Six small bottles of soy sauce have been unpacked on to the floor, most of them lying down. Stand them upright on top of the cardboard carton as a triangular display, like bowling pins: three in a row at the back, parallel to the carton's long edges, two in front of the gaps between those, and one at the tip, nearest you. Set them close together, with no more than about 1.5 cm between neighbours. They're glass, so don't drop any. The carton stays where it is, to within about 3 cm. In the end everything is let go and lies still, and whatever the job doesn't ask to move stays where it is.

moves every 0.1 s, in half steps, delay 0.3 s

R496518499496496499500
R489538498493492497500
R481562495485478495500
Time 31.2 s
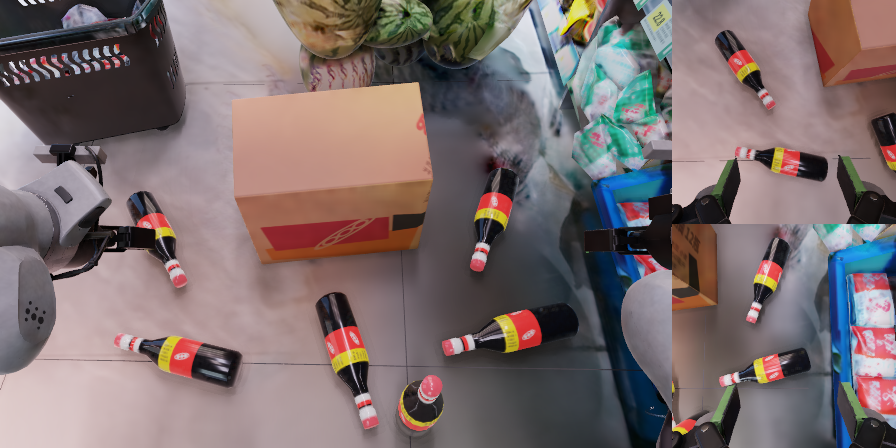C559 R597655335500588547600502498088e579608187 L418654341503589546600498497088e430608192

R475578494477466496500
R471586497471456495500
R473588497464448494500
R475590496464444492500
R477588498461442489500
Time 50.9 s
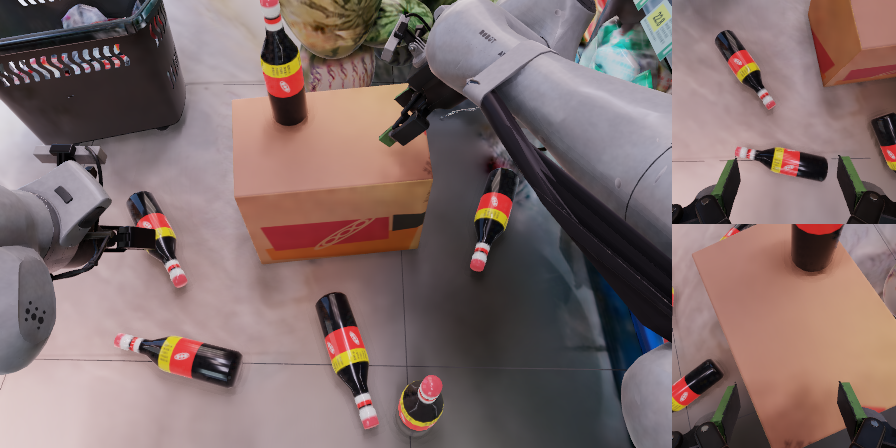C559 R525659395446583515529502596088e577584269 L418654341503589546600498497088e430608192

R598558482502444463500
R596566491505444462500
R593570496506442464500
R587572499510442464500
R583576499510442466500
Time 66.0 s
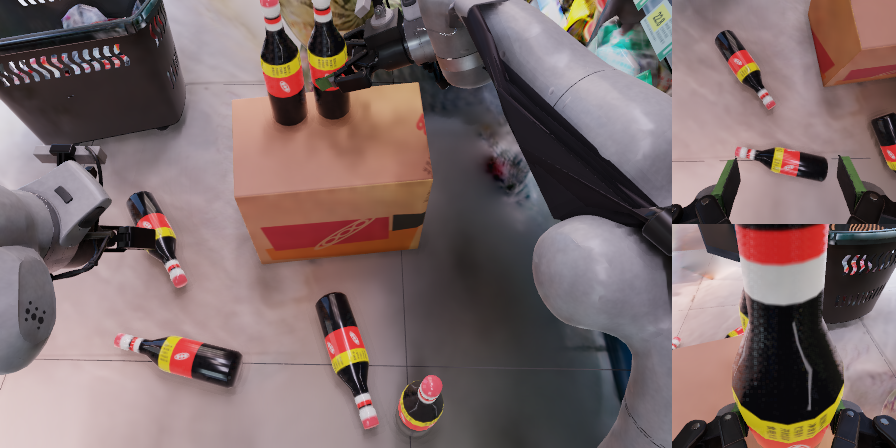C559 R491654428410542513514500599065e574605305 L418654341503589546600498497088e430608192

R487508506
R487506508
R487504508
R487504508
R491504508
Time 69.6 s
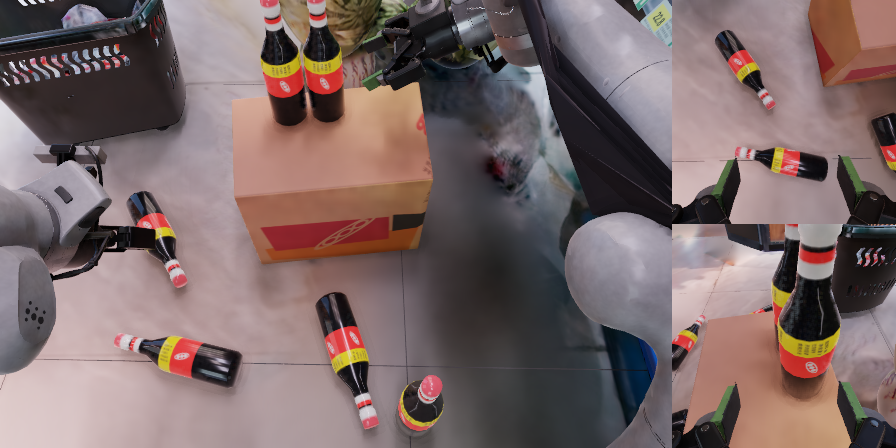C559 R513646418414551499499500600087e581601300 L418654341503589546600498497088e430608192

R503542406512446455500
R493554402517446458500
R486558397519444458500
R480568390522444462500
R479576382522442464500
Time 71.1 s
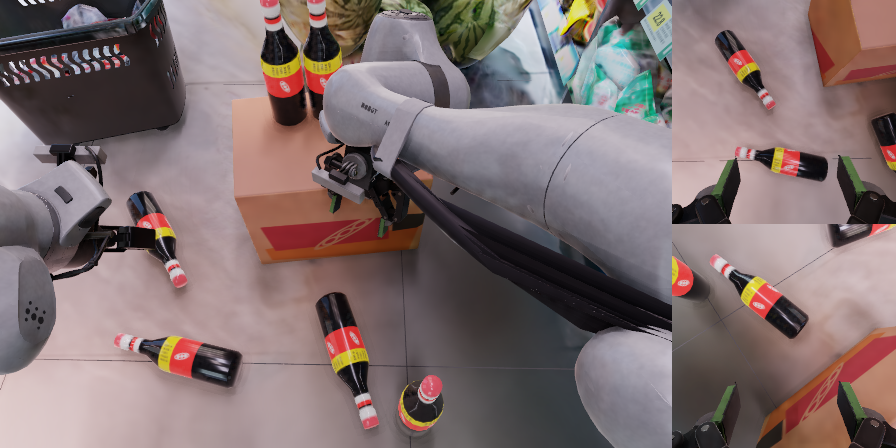C559 R504684357484594469412501548087e570587276 L418654341503589546600498497088e430608192

R486594423535432494500
R486590431534432496500
R489586437533434500500
R487582441531434501500
R491576451527440501500
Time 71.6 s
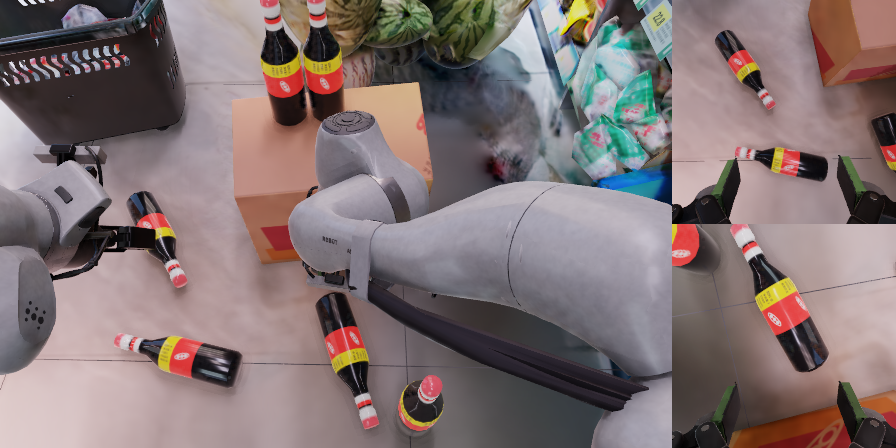C559 R500705339498598482400500510087e567585268 L418654341503589546600498497088e430608192

R490570457523448502500
R491550473519462503500
R490536488514472501500
R486518501511482502500
R483506507507486503500
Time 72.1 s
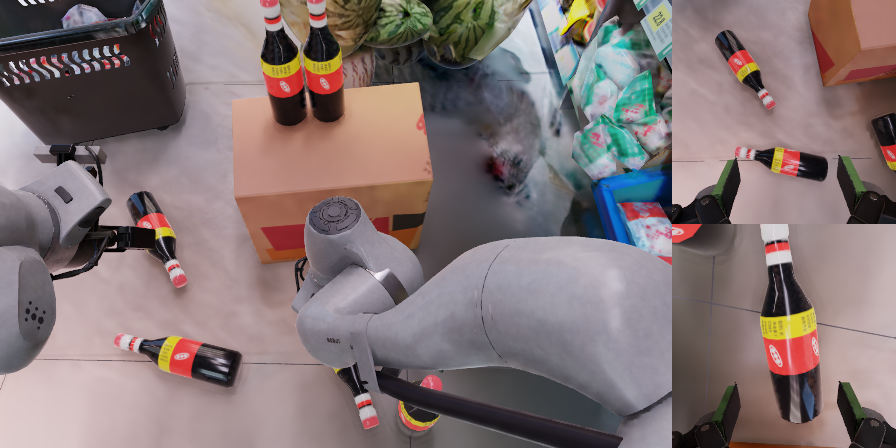C559 R500721328501600494402500478087e566585265 L418654341503589546600498497088e430608192

R479500510507490503500
R477500510507490503500
R479500510506492501500
R479500510504492501500
R481500507504494501500
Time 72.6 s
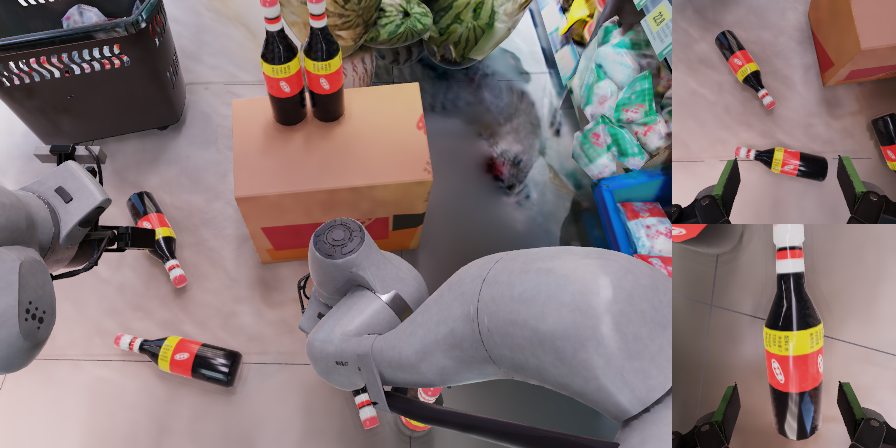C559 R500724327501600496404500474087e565585265 L418654341503589546600498497088e430608192

R483500505
R489500504
R492500503
R497498505
hold
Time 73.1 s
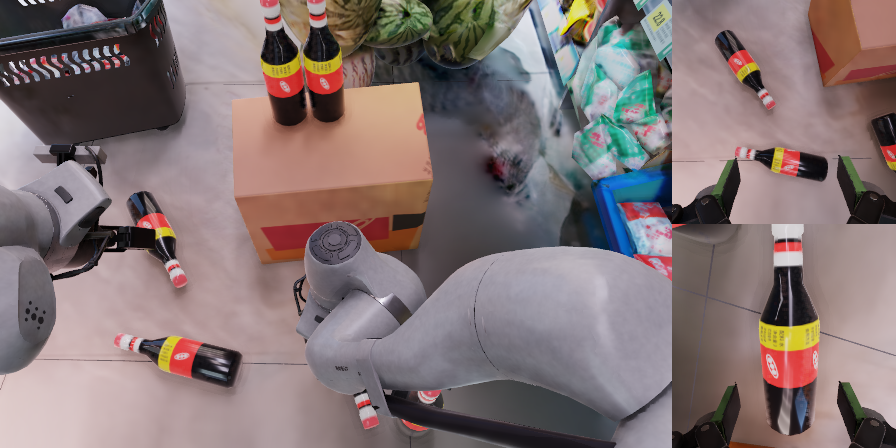C559 R498724328501600499405500469087e565585265 L418654341503589546600498497088e430608192

hold
hold
R504500499
R504500499
R504500499
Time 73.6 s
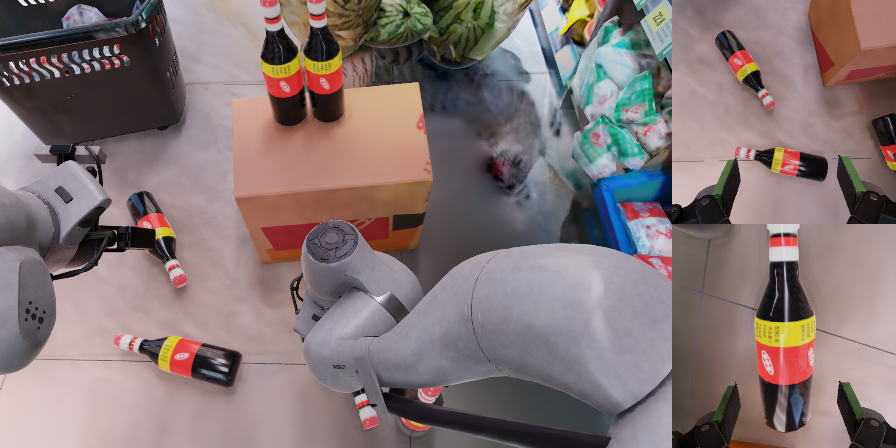C559 R497724328500600499405500469087e565585266 L418654341503589546600498497088e430608192

R504500499
R504500499
R504500499
R504518497
R504536497
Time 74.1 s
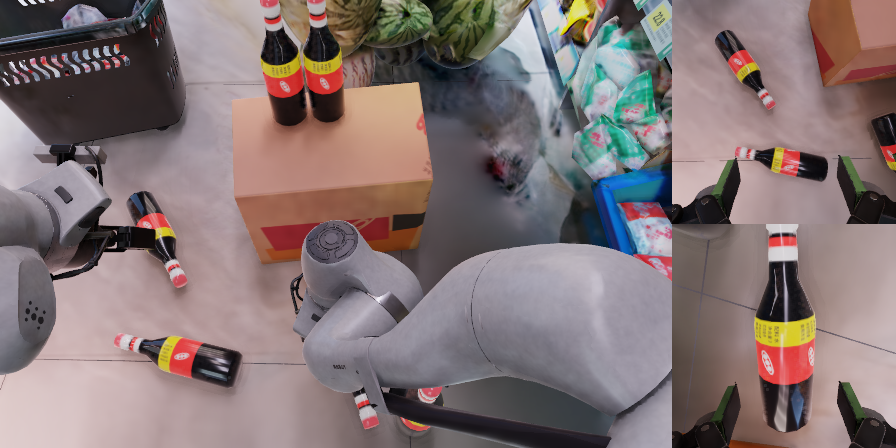C559 R497724328500600499405500470087e565585267 L418654341503589546600498497088e430608192

R504560497
R500572500
R498574500
R498566498
R496554499
R494540499
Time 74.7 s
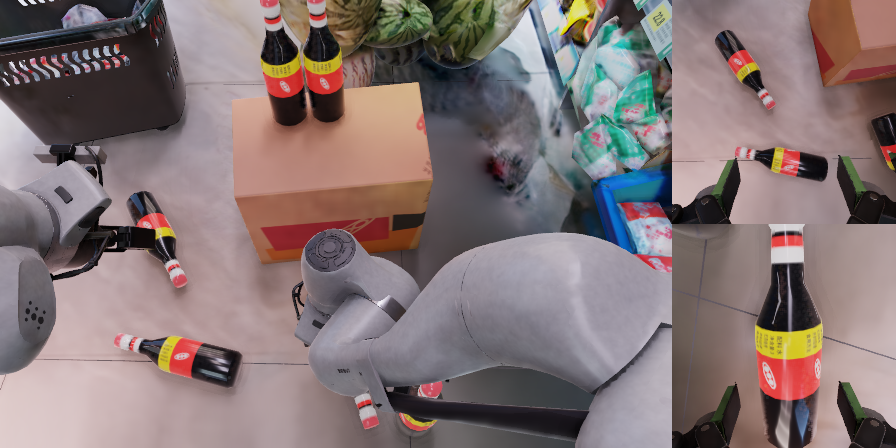C559 R498732328502600498405502470087e563587272 L418654341503589546600498497088e430608192

R492530499
R492518499
R490514502
R490514502
R491518504
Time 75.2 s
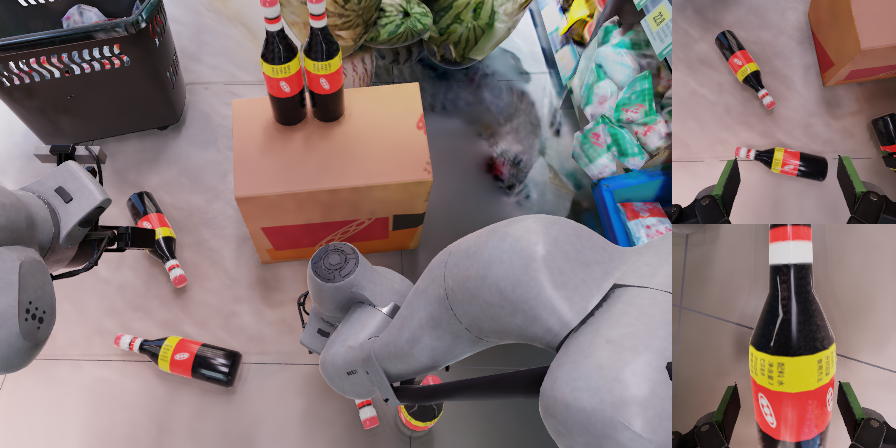C559 R499740327502600497405501470087e561591279 L418654341503589546600498497088e430608192

R491522504
R491518504
R490514502
R491506504
R491502504
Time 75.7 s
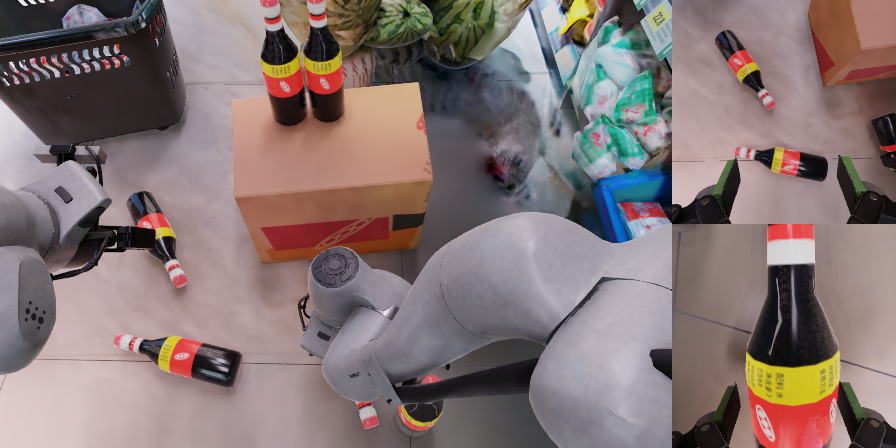C559 R499743327502600498405501470087e560592281 L418654341503589546600498497088e430608192

R491500504
R492500503
R494502501
R496502501
hold
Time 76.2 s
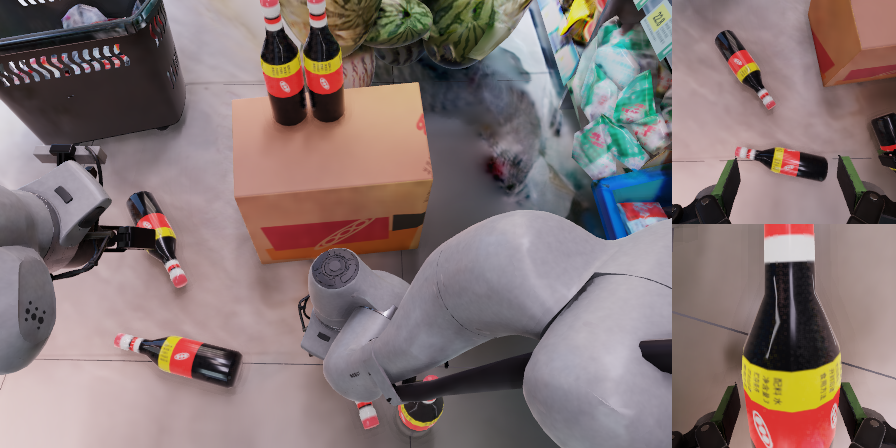C559 R498743328501600498405501470087e559592282 L418654341503589546600498497088e430608192

hold
hold
hold
hold
R502500498500500500460
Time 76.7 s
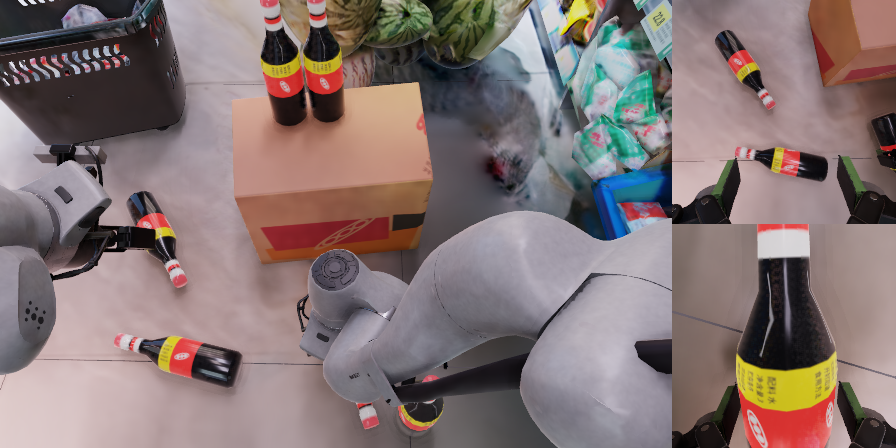C559 R498744328501600498405500470087e559592282 L418654341503589546600498497088e430608192

R502500498500500500460
R502500498500500500460
R502500498500500500460
R502500498498500500460
R502500498498500500460
R502500498498500500460
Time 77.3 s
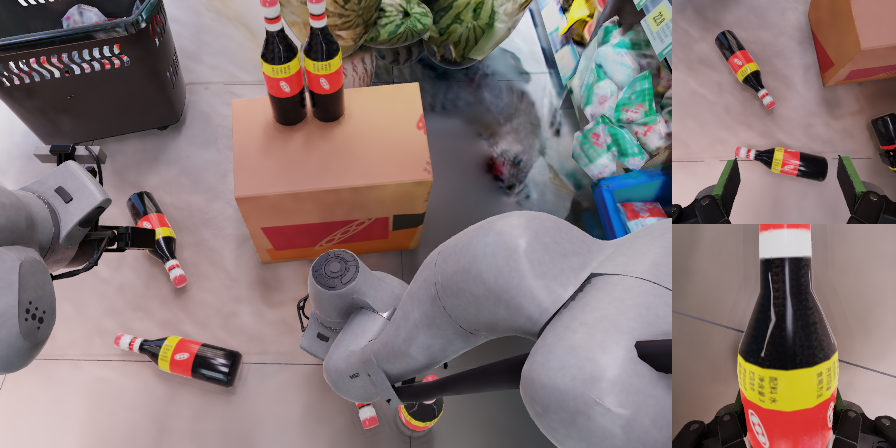C559 R498744328501600499405500470066e559592282 L418654341503589546600498497088e430608192

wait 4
R504480499498502500490
R506460501498504500490
R513420502494514499490
R519378503489524498490
R524332508483536497490
R525300514481544497490
R523296514480550500490
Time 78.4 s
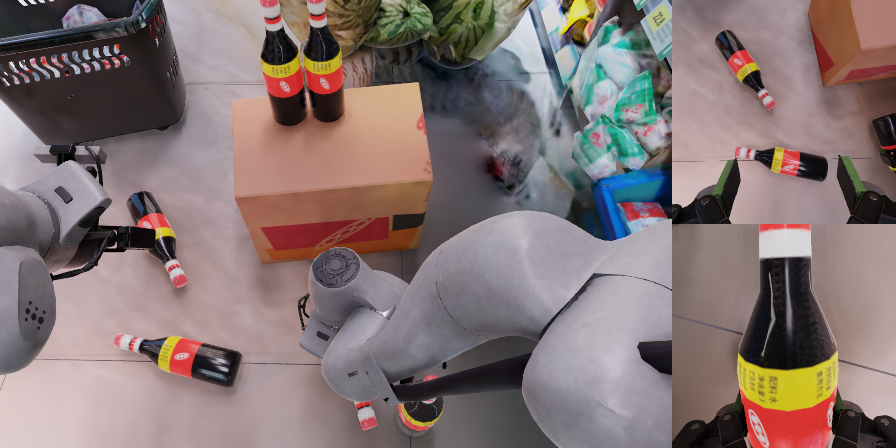C559 R499739327502600493402500479065e561590277 L418654341503589546600498497088e430608192

R518304511476552502490
R514322508473556507490
R510334508471558509490
R509338515470560514490
R506338521468560516490
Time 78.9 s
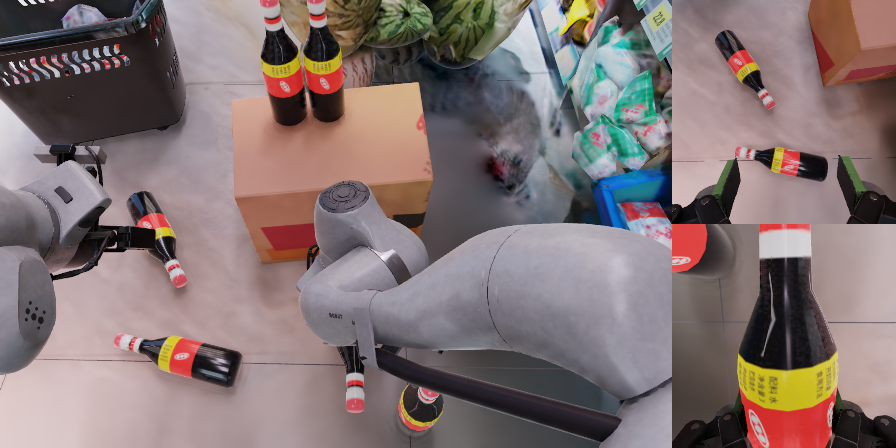C559 R505711330500598479401503512065e568584265 L418654341503589546600498497088e430608192

R503334528469558520490
R502332532470558524490
R499330539470558528490
R498330543471558530490
R499332551471556534490
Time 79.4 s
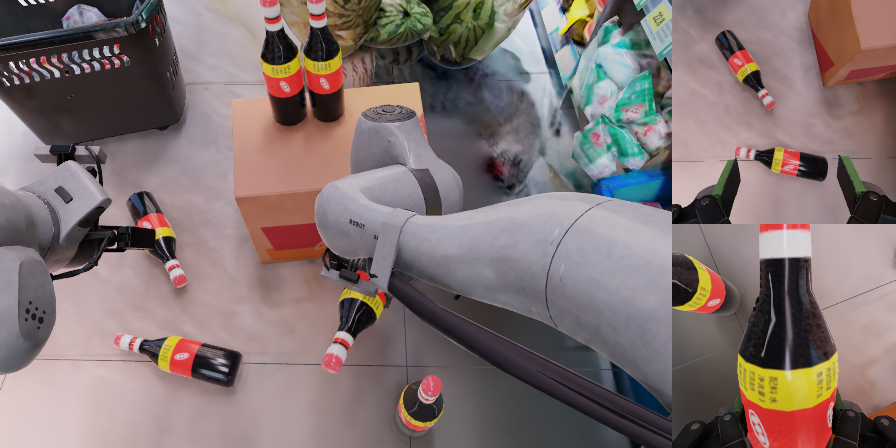C559 R510690336485592465412504548065e572583261 L418654341503589546600498497088e430608192

R498334559472554536490
R496338570473554539490
R496342578475552543490
R492350593476552547490
R492356603479550551490
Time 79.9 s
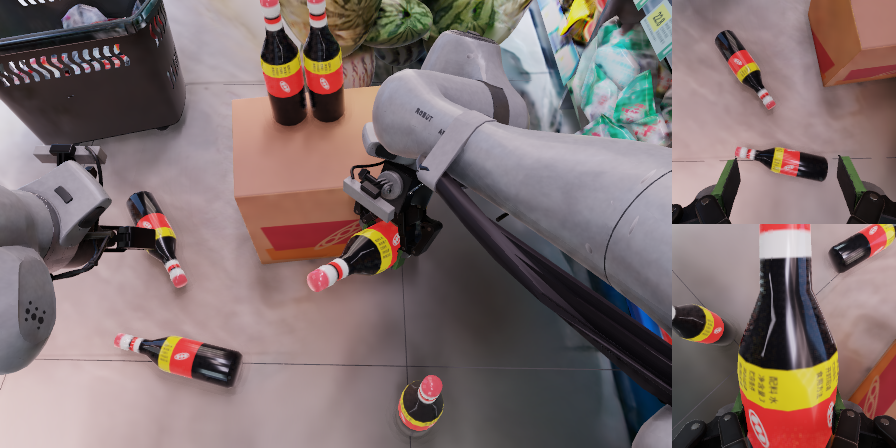C559 R515669348459583462436503577065e575583263 L418654341503589546600498497088e430608192

R491366618479548553490
R492370625482546556490
R491376634484544558490
R491380640486544559490
R490388646491542563490
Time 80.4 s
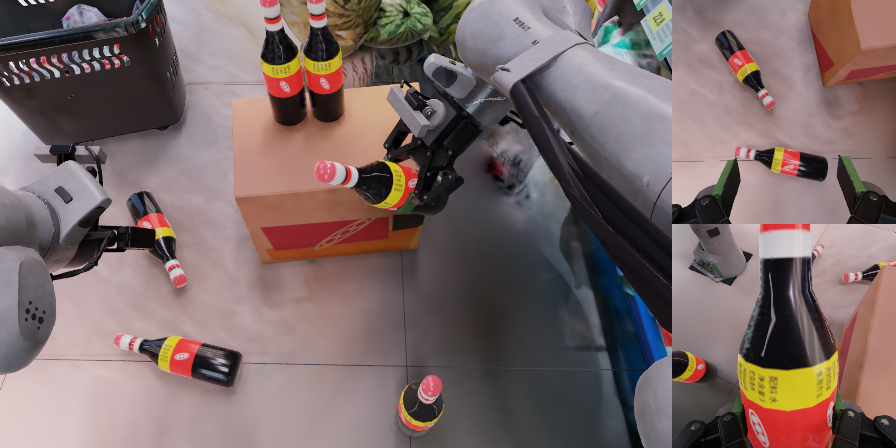C559 R519656365432568472463502593065e578584268 L418654341503589546600498497088e430608192

R489394654495542562490
R488406659501544563490
R486412659503544564490
R484420657507542564490
R481426656513540563490
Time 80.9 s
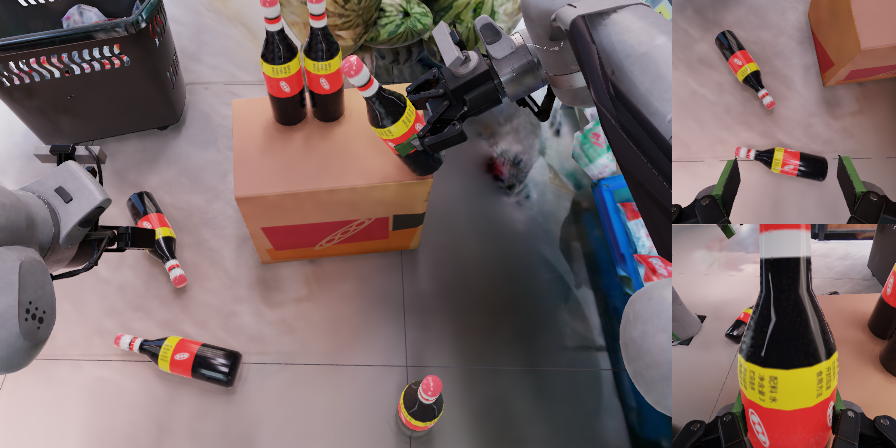C559 R520649393409541494495504600065e582589282 L418654341503589546600498497088e430608192

R478436648516534556490
R472442639519528551490
R466444618518520544490
R461442600519514537490
R463436576517508529490
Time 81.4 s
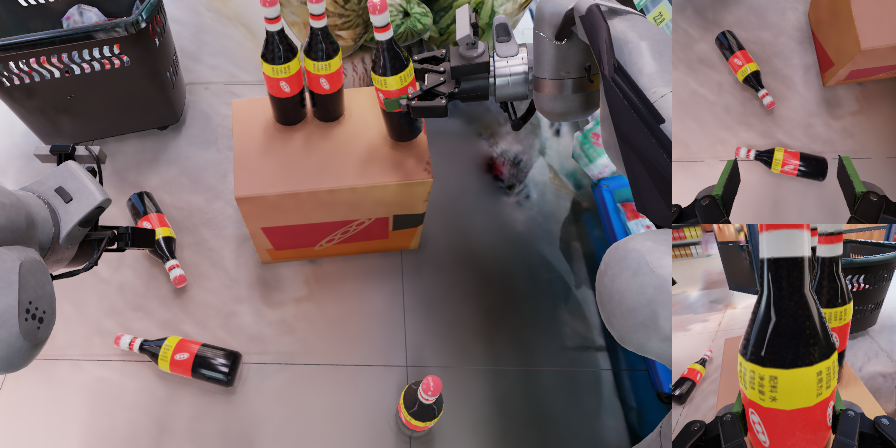C559 R519651415403518516517505598065e583595292 L418654341503589546600498497088e430608192

R466434559516506523490
R475434543516506520490
R482434534515506518490
R487434527515506516490
R488434524515504516490
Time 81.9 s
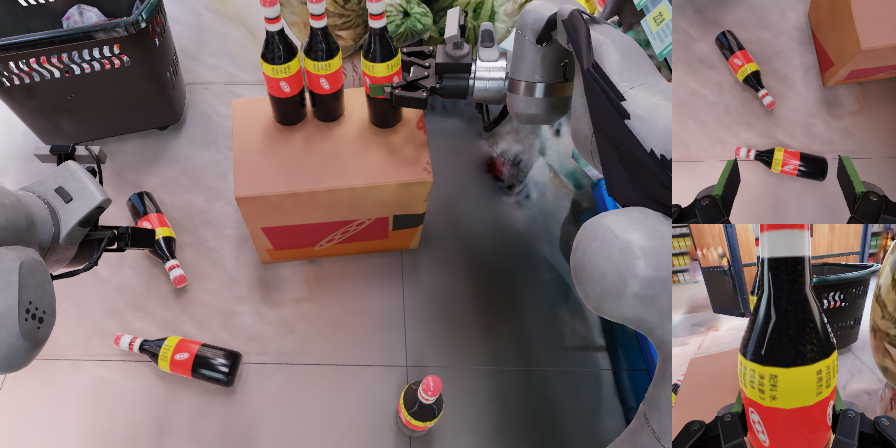C559 R514654426402508520521505598065e583602301 L418654341503589546600498497088e430608192

R488432524515504516490
R488432524515504516490
R490434522513504514490
R495444515508504513490
R499460508503502508490
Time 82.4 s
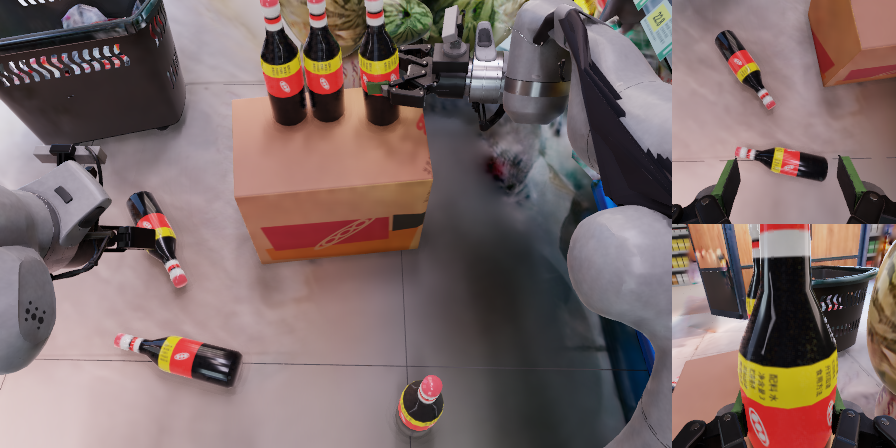C559 R513653427402506521521503598065e582602302 L418654341503589546600498497088e430608192

R502480502
R505494495
R505500493
R505502493
R505502493
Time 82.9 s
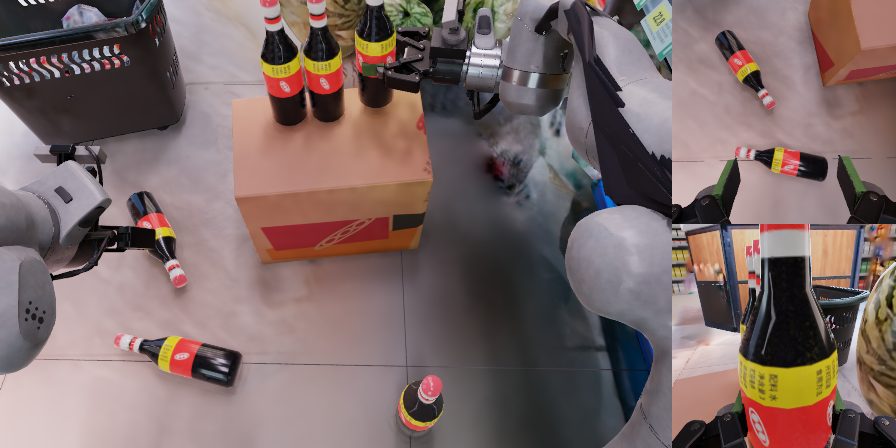C559 R512646430403501523523499597065e582603303 L418654341503589546600498497088e430608192

R505502493
R503500491
R501500494
R501498494
R499498496
R499496496
R499496496
